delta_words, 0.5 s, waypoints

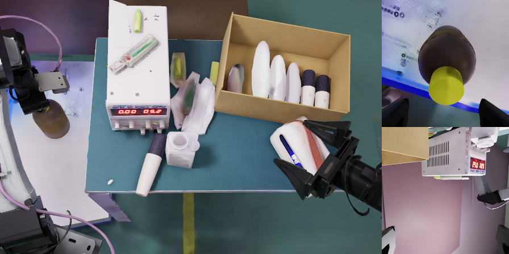R 242 659 225, -73 31 60, -63 0 -77, 89. L -341 1042 462, -1 100 2, 41 2 -91, 61. Camera 863, 8 93 36, 100 -8 0

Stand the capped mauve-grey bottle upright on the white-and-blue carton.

R right 0 tipaway 0 open 1 L up 46 tipnear 1 open 1
